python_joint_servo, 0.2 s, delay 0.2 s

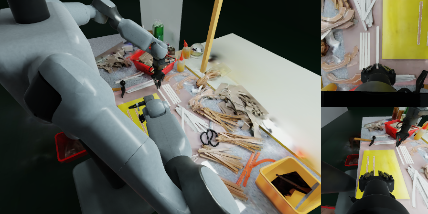R joints -20 29 -57 125 36 -35 -13, 254 -4 93, 7 60 -80, 99 -12 0, 23. L joints -14 -50 80 -78 -12 29 54, 477 229 30, -2 -3 -100, -99 12 1, 11. Camera 36 -522 791, 35 57 -74, 85 -52 0
right.servo_j([-0.356, 0.512, -0.997, 2.176, 0.636, -0.610, -0.218])
right.gripper.move(0.023)
left.servo_j([-0.253, -0.866, 1.398, -1.360, -0.203, 0.500, 0.946])
left.gripper.move(0.011)

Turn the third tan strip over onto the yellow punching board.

right.servo_j([-0.394, 0.361, -0.949, 2.080, 0.735, -0.217, -0.342])
left.servo_j([-0.307, -0.744, 1.299, -1.332, -0.369, 0.308, 1.086])
left.gripper.move(0.000)
